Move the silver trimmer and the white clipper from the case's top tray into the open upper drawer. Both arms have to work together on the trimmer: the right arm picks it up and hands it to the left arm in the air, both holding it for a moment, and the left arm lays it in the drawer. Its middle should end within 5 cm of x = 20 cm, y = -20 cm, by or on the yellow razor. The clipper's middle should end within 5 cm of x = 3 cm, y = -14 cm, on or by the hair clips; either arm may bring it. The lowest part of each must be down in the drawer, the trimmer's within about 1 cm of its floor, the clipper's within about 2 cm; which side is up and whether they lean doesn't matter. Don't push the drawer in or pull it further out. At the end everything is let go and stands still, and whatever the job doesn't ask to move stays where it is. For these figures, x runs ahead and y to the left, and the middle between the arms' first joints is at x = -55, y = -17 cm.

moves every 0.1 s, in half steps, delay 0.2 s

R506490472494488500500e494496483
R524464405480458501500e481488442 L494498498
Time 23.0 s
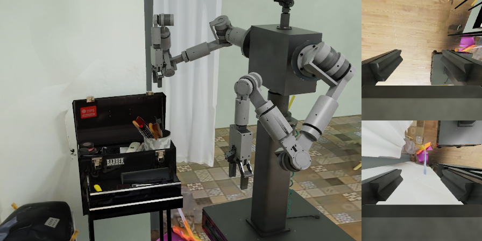C521 R466657794501600503533503406075e476625834 L549684572500600503467498594075e595652557

R552430342469426503500e468470395 L494498498
R575406325466412507500e466454372 L496498499
R579406354471418509500e475448382 L496498499
R558436411482446508500e488462423
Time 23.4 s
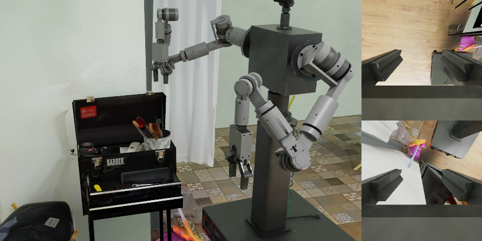C521 R477643766501599485575489434075e472620821 L549684572500600503467498594075e595652557

R526476465492480504500e496486471
R505498493
hold
hold
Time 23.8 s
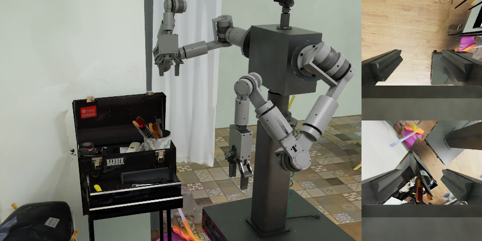C521 R484635755502597477589488455075e469614808 L549684572500600503467497594075e595652557

hold
R499500491497502497500e502504501
R495500468495500496500e503504492
R483502441492498497500e503504480
R470506414490498498500e506506472
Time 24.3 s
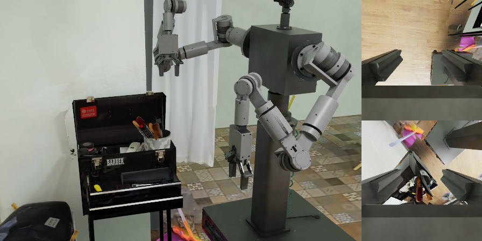C521 R483635752503597476589486456075e469614806 L549684572500600503467497594075e595652557

R453510395489500500500e507506464
R436518385489500507500e510508457
R418528382489498513500e512510455
R401536387493498519500e514510452
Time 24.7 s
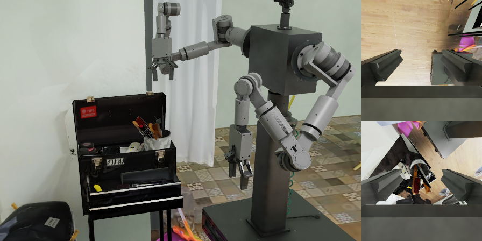C521 R473637731502595468590484460075e471615799 L549684572500600503467497594075e595652557

R388542399497498525500e516508451
R382546414503496531500e518508451
R381546431508494537500e517508453
R387540448511492538500e518508458
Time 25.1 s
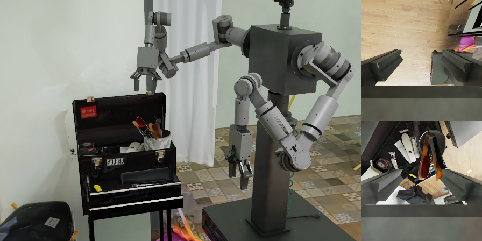C521 R450646708486593466593501464075e474617789 L549684572500600503467497594075e595652557

R399534463513490535500e518506462
R417524476513490528500e515504469
R440516484513494522500e511502476
R465508491508496514500e507502486
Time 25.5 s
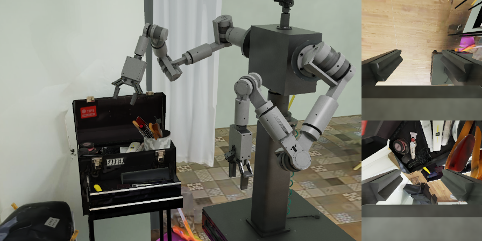C521 R428653700464589473592529473075e477618781 L549684572500600503467497594075e595652557

R488502498e503504499
hold
hold
hold
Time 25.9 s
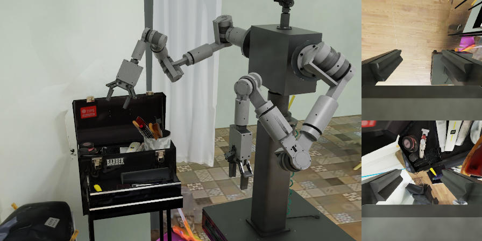C521 R423654698459588475590535476075e479619779 L549684572500600503467497594075e595652557

hold
R491516501499504497500e505508498
R467560509500514494500e514522492
R449614524503522491500e524540486
R449656541509524488500e534550483
R464674553514522486500e536550483
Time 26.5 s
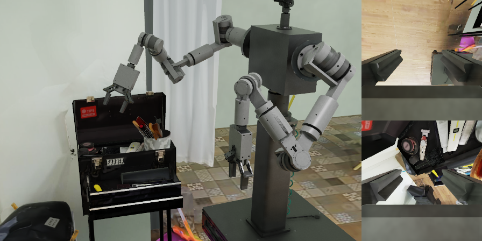C521 R416666701460590480589532467075e481623777 L549684572500600503467497594075e595652557

R484658556513518488500e533542485
R496604539509510493500e522530493
R503542516e510512497
R499506502
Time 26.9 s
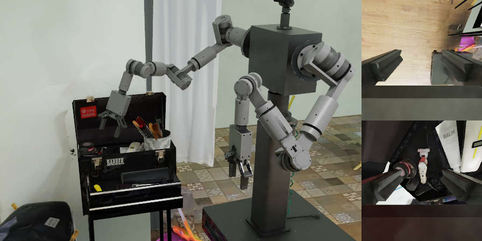C521 R411698712467594493587527458075e487631774 L549684572500600503467497594075e595652557

hold
hold
hold
R498512499500500500476
R496522500500500500476
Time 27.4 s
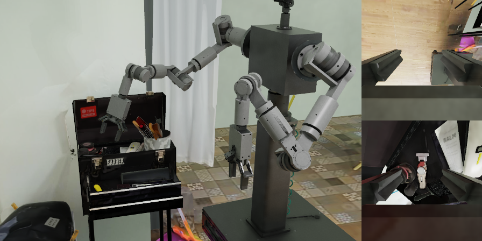C521 R411699712467594493587528458075e488632774 L549684572500600503467497594075e595652557

R493526502500500500484
R492528504
R495524502
R494522500
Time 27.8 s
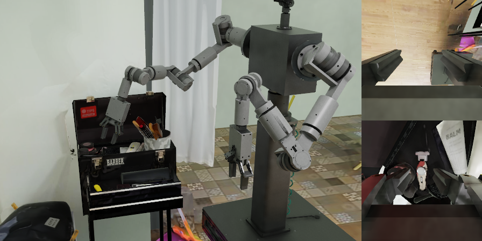C521 R410703712466594492586527458048e489632774 L549684572500600503467497594075e595652557

R492524499
R492526499
R492526499
R492522497
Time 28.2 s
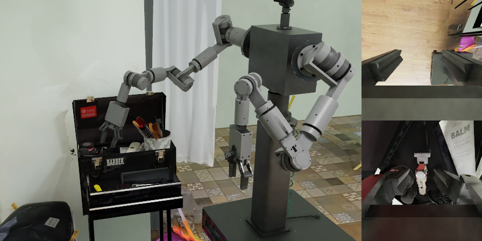C521 R408709712467594493586527458048e489633773 L549684572500600503467497594075e595652557

R494516498
R496510499
R496508499
R496510499
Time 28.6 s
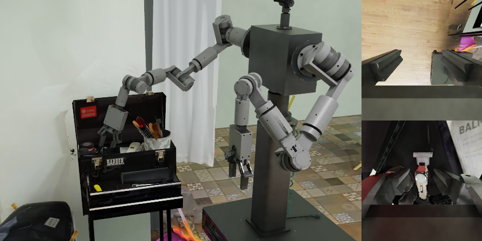C521 R407713712466594493586528458048e489632771 L549684572500600503467497594075e595652557

R496510499
R496510499
R498506499500498500460
R500500500500500500460
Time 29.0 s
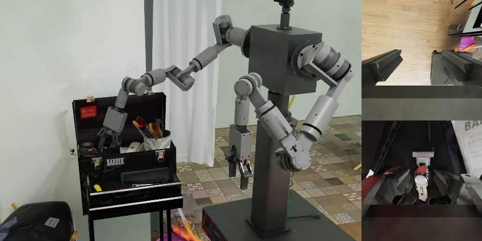C521 R406715712466594493586528458048e490631770 L549684572500600503467497594075e595652557

R500500500500500500463
R500500500500500500464
R499500502500500500464
R500500500500500500464
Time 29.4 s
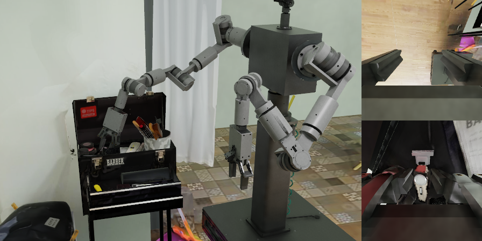C521 R406715711467594492587527459037e490631770 L549684572500600503467497594075e595652557

R500488500
R500476500
R498474499
R496480500
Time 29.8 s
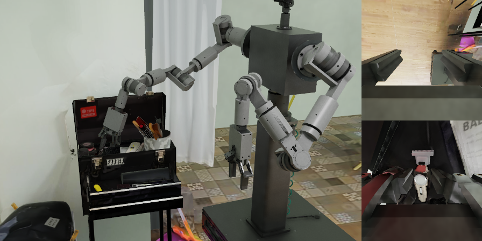C521 R407714712467594493587527459037e489631770 L549684572500600503467497594075e595652557

R500480500
R503476497
R504474495
R504472495
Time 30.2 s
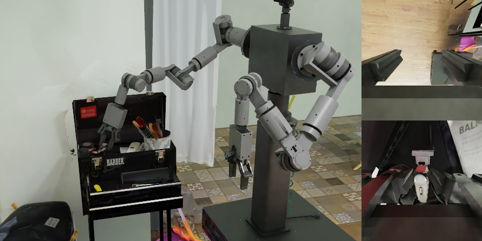C521 R407709712467594493587528459037e489630771 L549684572500600503467497594075e595652557

R503472497
R503472497
R503478497
R501488498
